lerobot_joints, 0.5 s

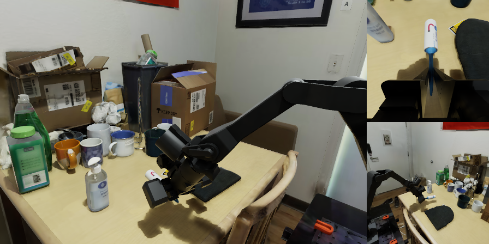R joints 17 119 74 -11 17 24, 484 96 60, 58 -13 -80, -22 -98 0, 8. Camera 113 486 454, 62 -72 -32, -75 -66 4
{"j1.pos": 17.2, "j2.pos": 119.4, "j3.pos": 73.8, "j4.pos": -11.4, "j5.pos": 17.4, "j6.pos": 24.4, "grip.pos": 9}

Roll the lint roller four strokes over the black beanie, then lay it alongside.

{"j1.pos": -3.4, "j2.pos": 110.1, "j3.pos": 62.9, "j4.pos": -10.5, "j5.pos": -0.5, "j6.pos": -1.8, "grip.pos": 1}
